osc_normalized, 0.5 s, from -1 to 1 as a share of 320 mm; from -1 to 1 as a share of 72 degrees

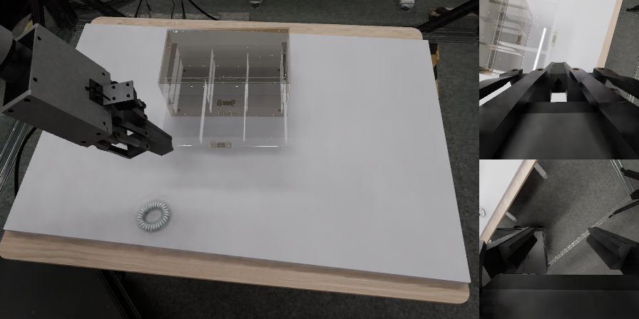R 366 -468 338, -1 0 -100, 1 -100 0, 74. L 461 40 146, 38 -20 -91, -46 -89 0, 0. Camera 418 -231 566, 24 37 -90, 78 -62 -5

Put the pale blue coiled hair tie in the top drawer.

[0.000, 0.000, 0.000, 0.000, 0.000, 0.000, -1.00, -0.037, -0.015, -0.038, 0.011, 0.032, 0.020, 0.26]
